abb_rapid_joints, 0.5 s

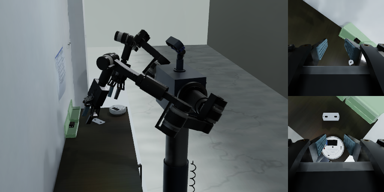R joints 43 43 -108 113 88 35, 403 -155 113, 38 22 -90, 50 -87 0, 47. L joints -30 62 -66 72 -87 120, 596 154 127, 35 -28 -89, 24 -89 38, 47. Torso joints 324. Base. Head 0 40. Camera 751 1683 793, -26 -90 -34, -96 28 0
T_ROB_R: MoveAbsJ [42.7,42.7,-107.6,113.3,88.5,34.6], vmax, fine, tool0;
T_ROB_R: g_MoveTo 47.1;
T_ROB_L: MoveAbsJ [-30.1,61.9,-65.9,72.1,-86.5,120.1], vmax, fine, tool0;
T_ROB_L: g_MoveTo 47.3;
Set_torso [324.2];
Set_base [0.0,0.0,0.0];
Set_head [0.0,40.0];

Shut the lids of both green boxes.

T_ROB_R: MoveAbsJ [39.8,42.7,-103.1,110.7,88.1,42.6], vmax, fine, tool0;
T_ROB_R: g_MoveTo 48.8;
T_ROB_L: g_MoveTo 49.3;
Set_head [0.0,39.9];
